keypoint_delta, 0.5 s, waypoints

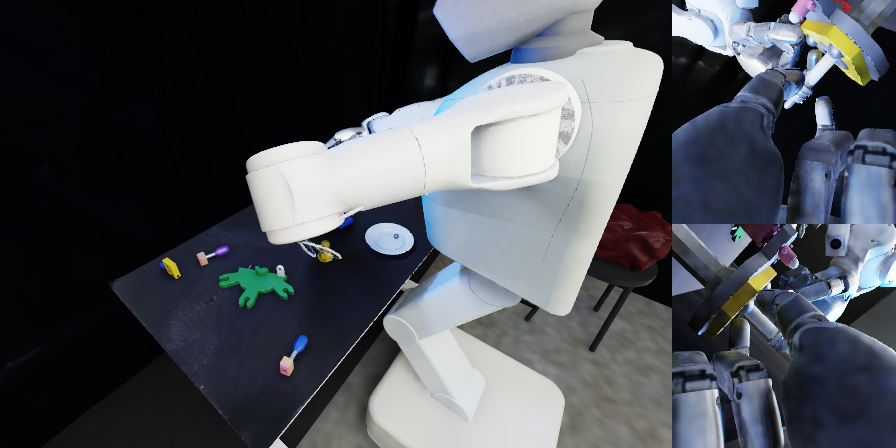R -9 456 898, -37 50 -78, 90 0 -43, 17, tips -45 -81 199, -42 -105 198, -26 -75 100, -5 -78 93, 13 -85 83. L -40 429 828, 36 49 79, -91 -2 42, 20, tips -42 81 194, -41 108 194, -25 77 99, -4 79 94, 15 84 84. Camera 622, 0 62 79, 100 0 0

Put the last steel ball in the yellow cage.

R500500500496500502504500498t500500500i500500500m500500500l500500500 L525441496501519492523522466t497494502i497508503
